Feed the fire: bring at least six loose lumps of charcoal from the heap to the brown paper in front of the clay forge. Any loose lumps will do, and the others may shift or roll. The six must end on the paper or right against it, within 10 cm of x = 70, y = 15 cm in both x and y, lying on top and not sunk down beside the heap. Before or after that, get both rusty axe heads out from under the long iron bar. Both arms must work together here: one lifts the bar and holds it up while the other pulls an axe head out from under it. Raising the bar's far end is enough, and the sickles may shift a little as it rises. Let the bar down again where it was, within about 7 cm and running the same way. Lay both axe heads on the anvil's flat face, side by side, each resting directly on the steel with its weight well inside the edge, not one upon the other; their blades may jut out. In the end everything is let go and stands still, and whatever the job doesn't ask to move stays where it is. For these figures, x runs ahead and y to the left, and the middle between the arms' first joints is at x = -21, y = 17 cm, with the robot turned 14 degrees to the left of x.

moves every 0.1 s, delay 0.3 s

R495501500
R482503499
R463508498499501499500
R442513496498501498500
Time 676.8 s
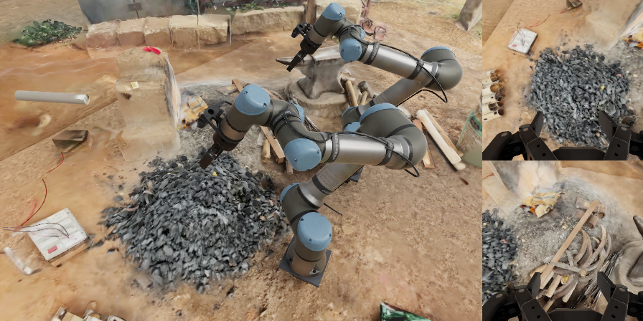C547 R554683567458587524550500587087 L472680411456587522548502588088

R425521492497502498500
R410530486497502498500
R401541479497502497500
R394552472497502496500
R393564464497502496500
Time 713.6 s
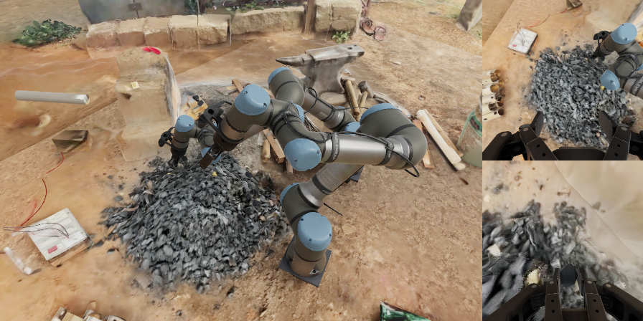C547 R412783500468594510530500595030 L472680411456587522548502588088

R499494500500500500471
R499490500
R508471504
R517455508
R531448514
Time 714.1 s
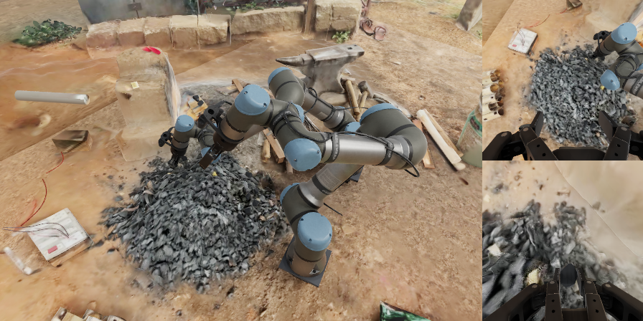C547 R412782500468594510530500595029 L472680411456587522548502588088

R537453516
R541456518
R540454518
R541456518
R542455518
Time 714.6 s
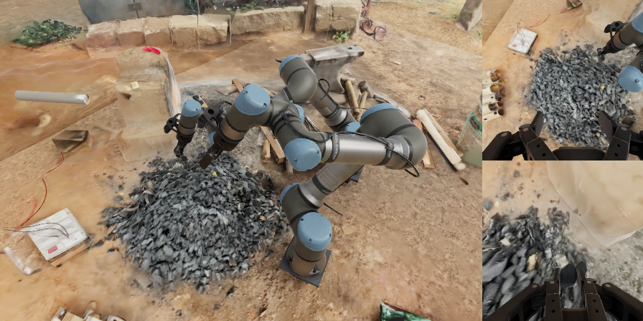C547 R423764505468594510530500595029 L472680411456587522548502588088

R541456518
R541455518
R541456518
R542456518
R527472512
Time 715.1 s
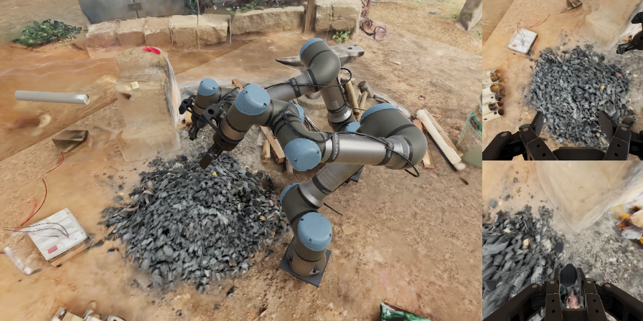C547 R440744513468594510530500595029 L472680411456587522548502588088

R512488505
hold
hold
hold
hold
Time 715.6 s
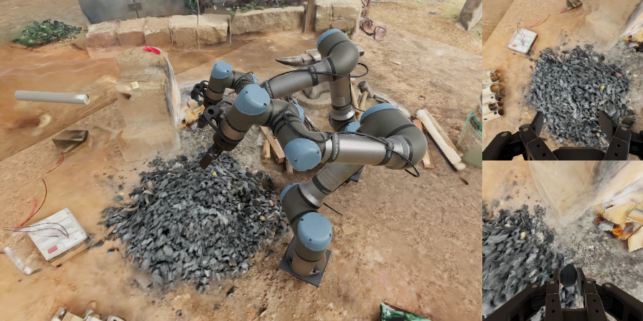C547 R453731519467594510530500595029 L472680411456587522548502588088

R494501507500502500490
R478504527499509501490
R458509559498518501490
R444516591497527502490
R441525617497531502490
R447533633497534503490
R460539639497534503490
R475540632497531503490
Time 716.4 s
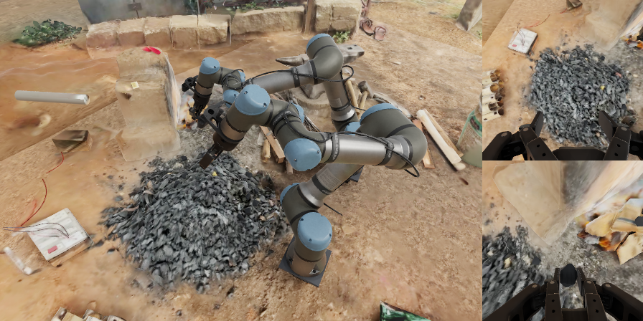C547 R437735541469594515552503586029 L472680411456587522548502588088

R489536610498525502490
R497525573499516501490
R500512533499508500490
R500503509
hold
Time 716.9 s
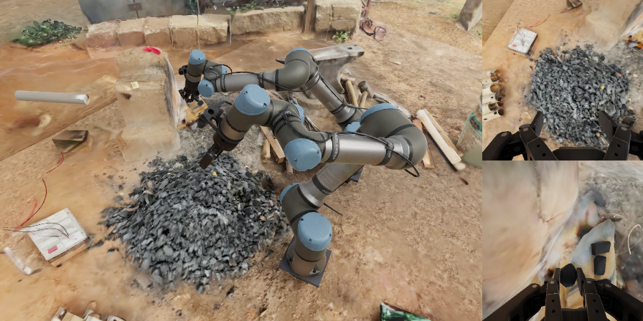C547 R422750596474593524584509553029 L472680411456587522548502588088

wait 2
R501500501
R502501500
R502502499
R502502499
R502499499
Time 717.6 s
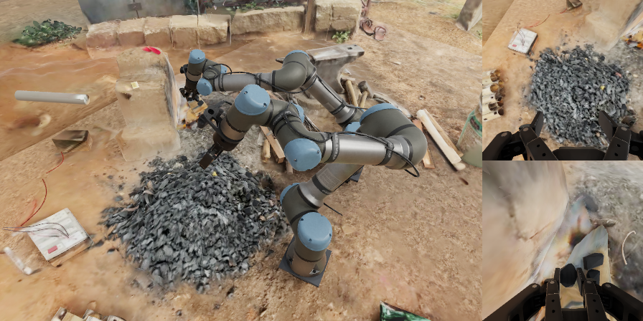C547 R422752601475594525586510549029 L472680411456587522548502588088

R501499499
R501498499
R500498499
R500498499
R500498499
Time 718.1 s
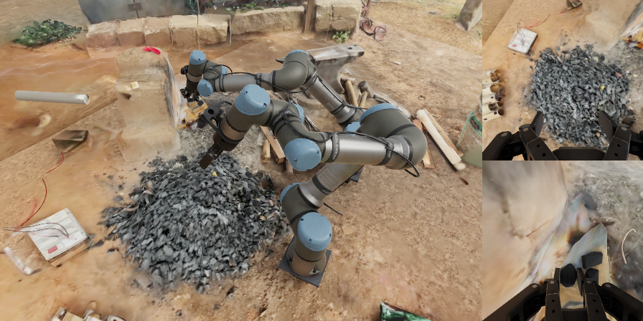C547 R423754601476594525586510549029 L472680411456587522548502588088

R500498499
hold
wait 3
R500500500500500500514
R500500500500500500509
R500499500500500500509
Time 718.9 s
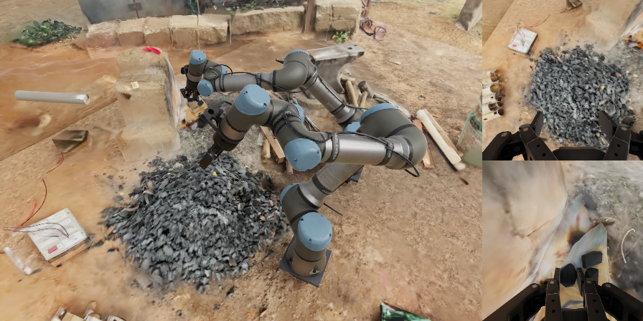C547 R423753601475594525586510549029 L472680411456587522548502588088

hold
R504486493
R508472487
R513463471
R515465461
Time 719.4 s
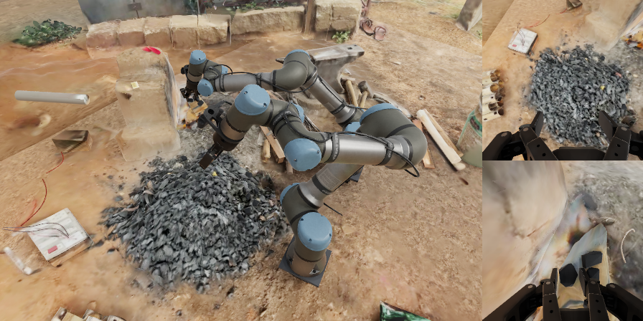C547 R423753600475594525586510549038 L472680411456587522548502588088

R517467452
R517467452
R516467452
R516468452
R511479469
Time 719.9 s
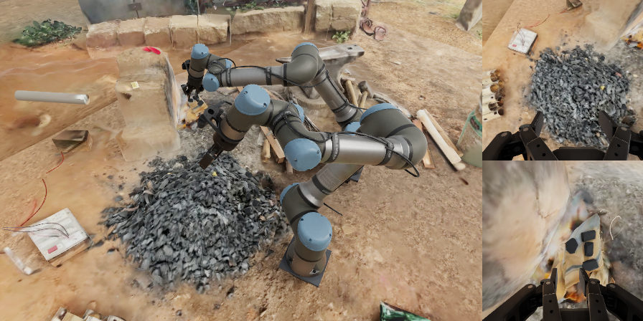C547 R429738586475594525586510549038 L472680411456587522548502588088

R505491487
hold
hold
hold
hold
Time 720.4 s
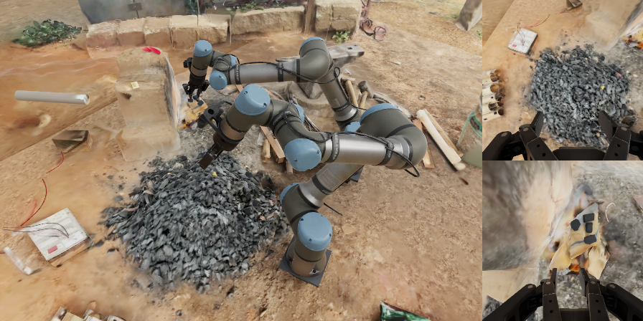C547 R434728571475594525586510549038 L472680411456587522548502588088

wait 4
R493514482501498499500
R477547437501494498500
R465588380503489495500
R475571403502491496500
R484578392503490496500
R493577394503490497500
R495567405503491497500
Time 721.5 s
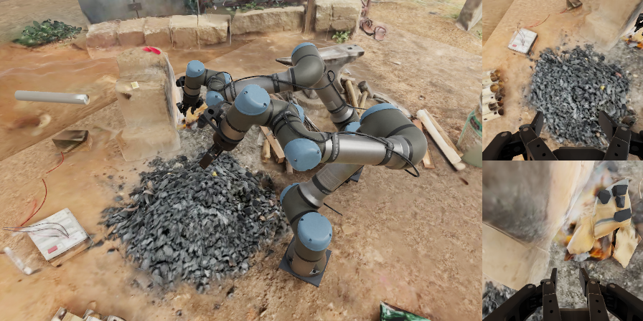C547 R427746547476594525582506557038 L472680411456587522548502588088

R501539445502495498500
R502513481
R502510485
hold
hold
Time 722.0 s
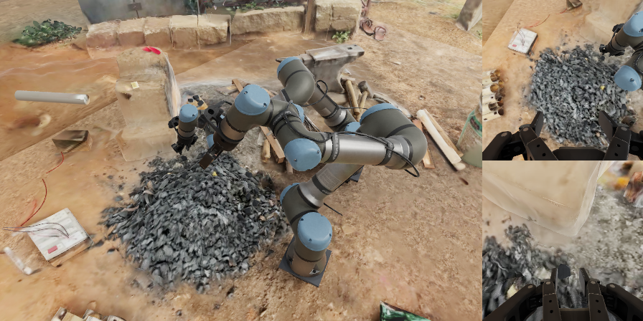C547 R424771511477594526575500566038 L472680411456587522548502588088

hold
R499503501500500500511
R498506501500500500511
R497508502500500500511
R497509502
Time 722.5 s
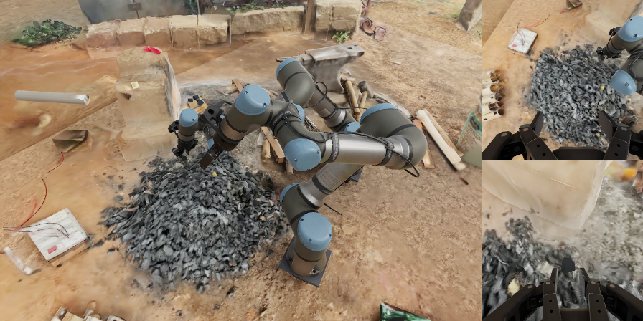C547 R425773510478594526575500566038 L472680411456587522548502588088

R497508502
R498507502
R498506502
R498506502
R498506501
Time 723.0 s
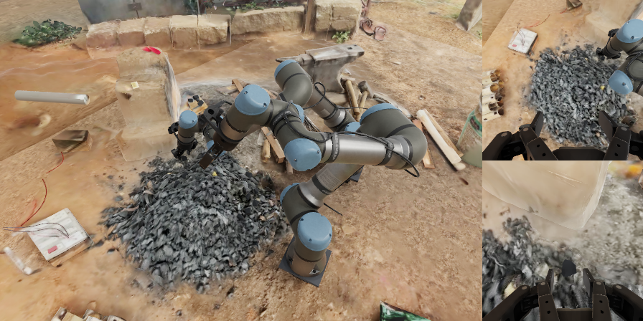C547 R424776510478594526575500566049 L472680411456587522548502588088

R498505501
R499504501
R499504501
R499504501
R499505501
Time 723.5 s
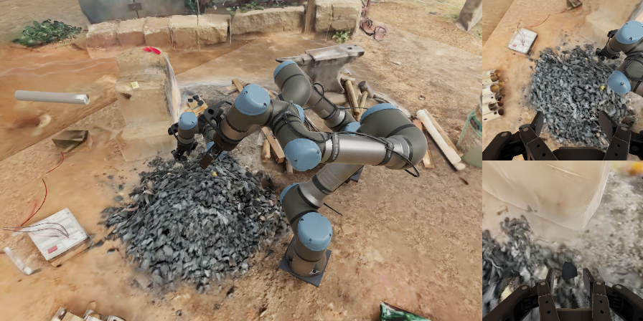C547 R423778511478594526575500566049 L472680411456587522548502588088

R499505501
R499504501
R499504501
R499504501
R499504501
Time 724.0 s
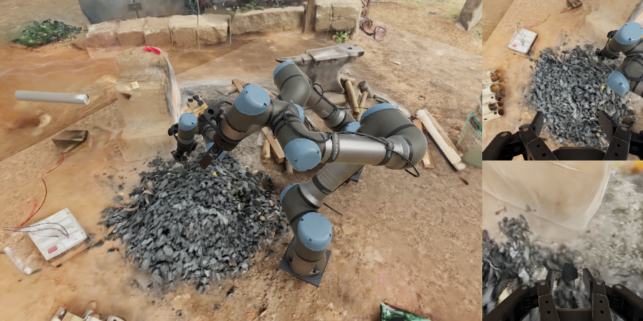C547 R423780511477594526575500566049 L472680411456587522548502588088

R499503501
R499503501
R499504501
R499503500
hold
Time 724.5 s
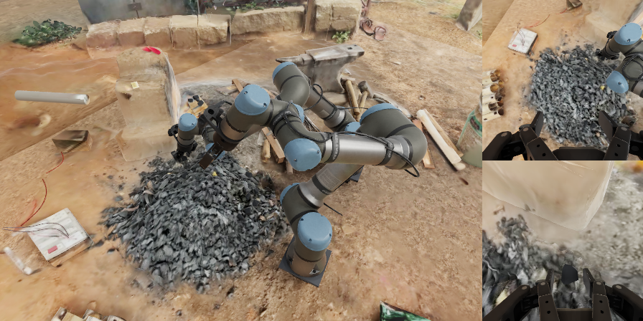C547 R422781512478594526575500566049 L472680411456587522548502588088

hold
hold
hold
R500500500500500500460
R500500500500500500460
R500500500500500500460
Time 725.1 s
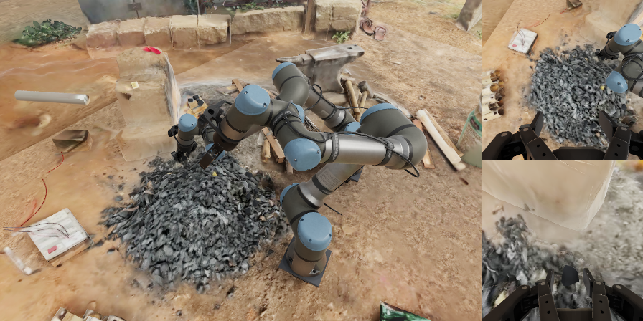C547 R422782512477594526575500566049 L472680411456587522548502588088

R500500500500500500467
R500500500500500500473
R500500500500500500473
R500492500500500500473
R500485500
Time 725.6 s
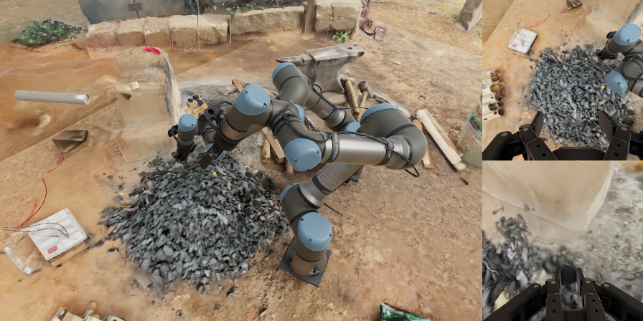C547 R422782512477594526575500566027 L472680411456587522548502588088

R504464506
R507447511
R512437518
R515439521
R516439523
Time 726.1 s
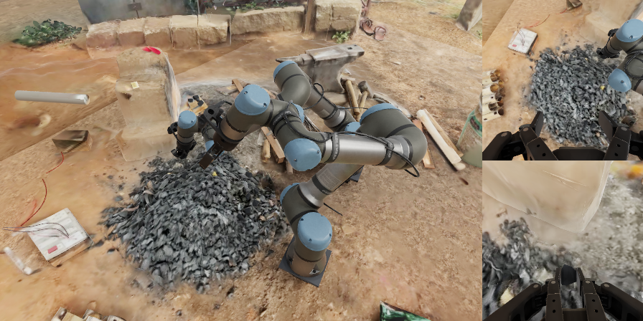C547 R423775513478594526575500566027 L472680411456587522548502588088

R518440524
R517440524
R517439524
R510461515
R505482507
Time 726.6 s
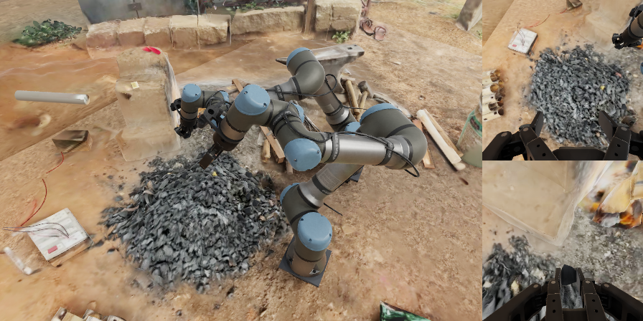C547 R430748522478594526575500566027 L472680411456587522548502588088

R500498500
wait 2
R495503518499502501490
R484515564498506502490
R477531624496511504490
R484527600497509503490
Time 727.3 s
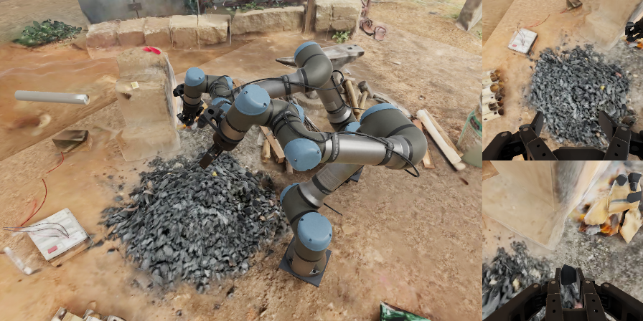C547 R433736527478594526575500566027 L472680411456587522548502588088

R492531614497510504490
R500531615498510504490
R501528603499508503490
R505518560499505502490
R502507520
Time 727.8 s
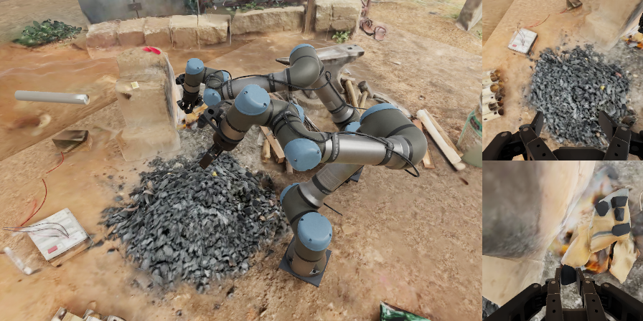C547 R426746570476594524583507555027 L472680411456587522548502588088

R501505516
R500501501
hold
R500502500
R500502500
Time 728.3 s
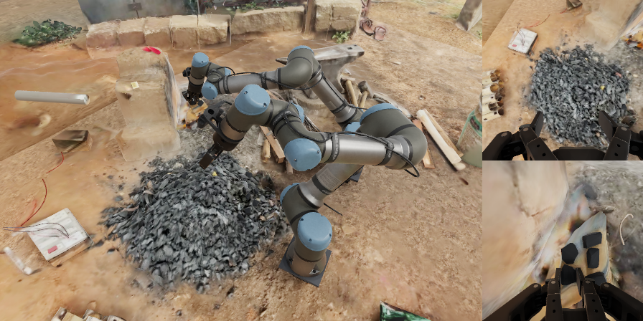C547 R427752593475593525586510549027 L472680411456587522548502588088

R500502500
hold
hold
R500500500500500500514
R500500500500500500509
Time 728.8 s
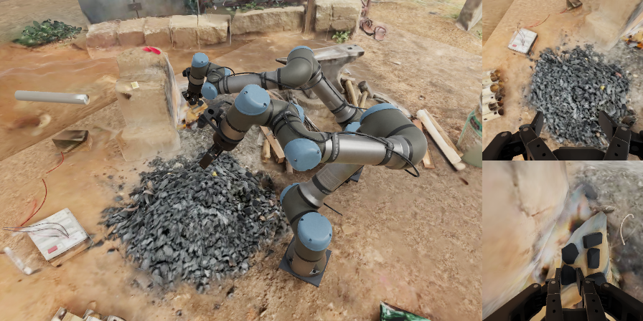C547 R426752593475594525586510549027 L472680411456587522548502588088

R500499500500500500509
R501497499
R503486494500497500500
R506474488500495500500
R505470479500488500500
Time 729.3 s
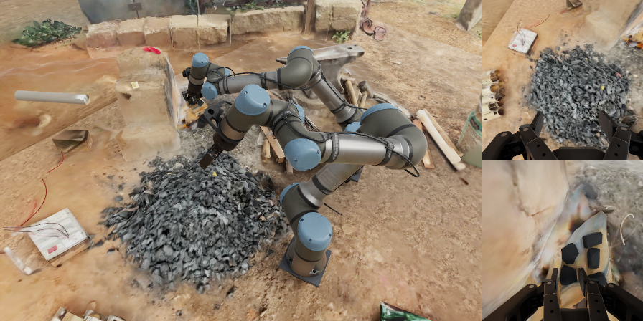C547 R427753593475594525586510549035 L472680411456587522548502588088

R504474473500484500500
R501479470500480500500
R501479470500479500500
R500480471500479501500
R501480471500479501500
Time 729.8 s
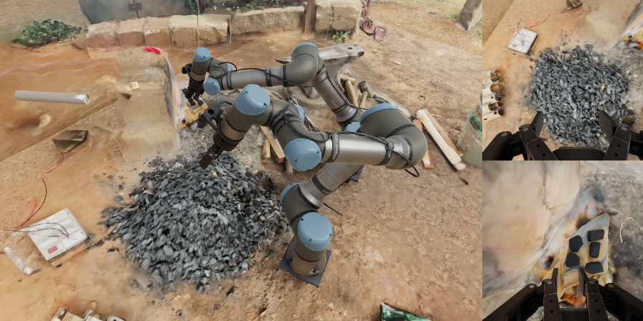C547 R428743586472594521578510562035 L472680411456587522548502588088

R501480471500480501500
R501480471500479500500
R501487481500487500500
R501493491500494500500
R500497499
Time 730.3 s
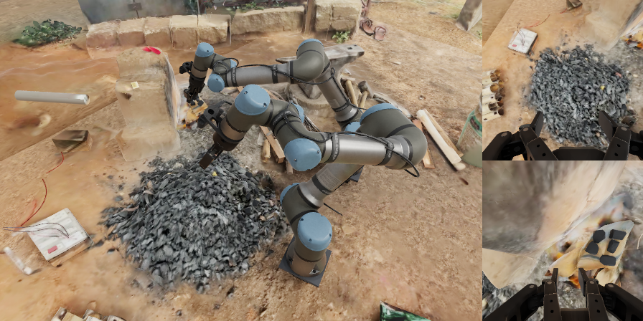C547 R429735573466594511554510583035 L472680411456587522548502588088

R500497499
R500498499
R500498499
hold
hold
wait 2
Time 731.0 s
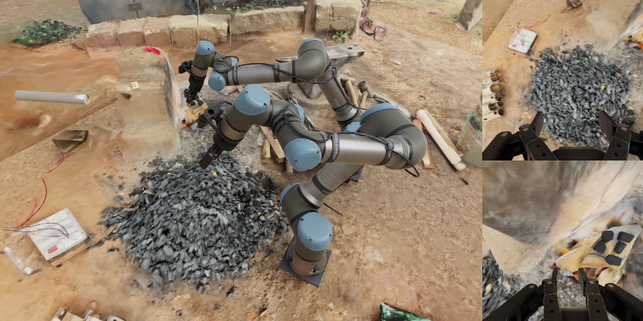C547 R429733569466594508547510588035 L472680411456587522548502588088

hold
R499501495500498500500
R496505480501492499500
R492511459502483499500
R489517436502474498500
R489522419502468498500
R490524404503462498500
R495529395503459499500
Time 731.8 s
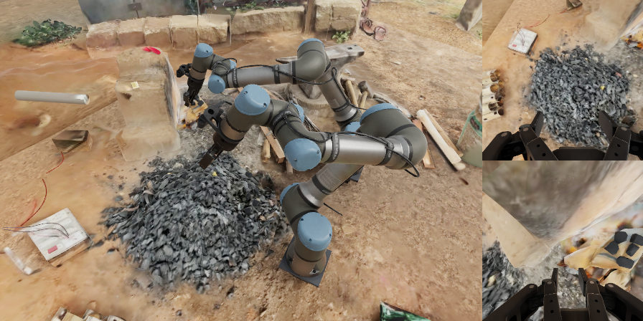C547 R427734560465594505535508593035 L472680411456587522548502588088

R500529390503456499500
R506530389502456500500
R511528392502456501500
R515527399502459501500
R518523410502463501500
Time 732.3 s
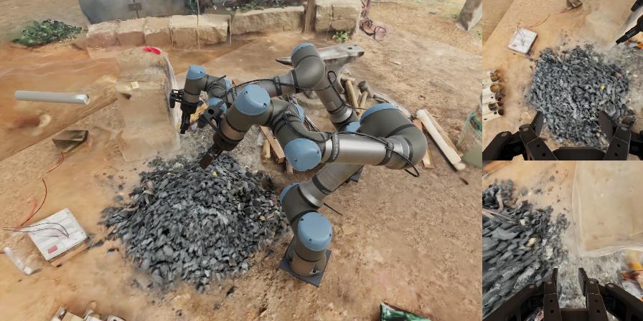C547 R425745516469594488475504597035 L472680411456587522548502588088

R518520425501470501500
R516516444500477501500
R511511465500485501500
R505507485500493500500
R502504496
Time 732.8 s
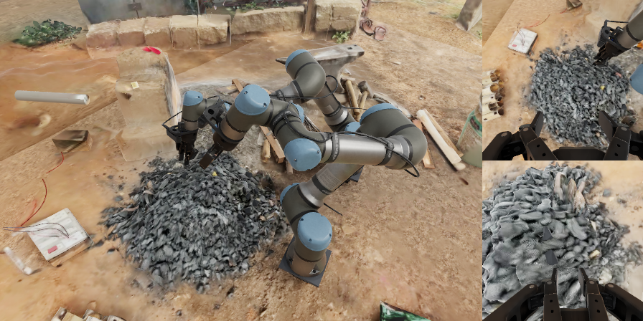C547 R432754475478594475426501567035 L472680411456587522548502588088

R500502500
R500502500
R500502500
hold
hold
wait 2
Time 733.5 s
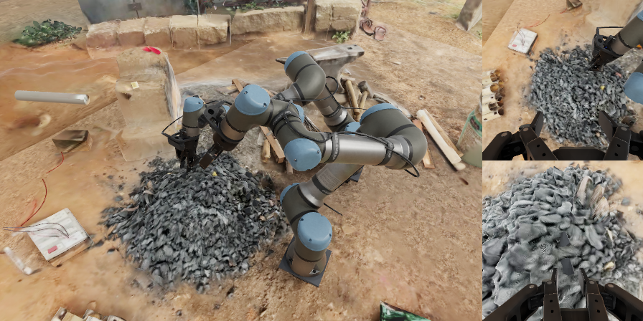C547 R435756469480594473420500560035 L472680411456587522548502588088

R500504499500497500510
R499507498500494500510
R499508498500492500509
R499507499500493500500
R499507499500494500500
R499507499500494500500
R499505499500495500500
